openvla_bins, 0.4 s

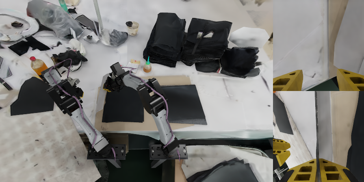R -202 -14 1014, -73 32 61, 68 42 59, 1. L -369 39 999, 42 47 77, 91 -21 -36, 42. Camera 1009, 1 -51 -86

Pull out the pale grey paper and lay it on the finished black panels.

157 142 143 127 127 128 0 128 128 128 128 128 128 114
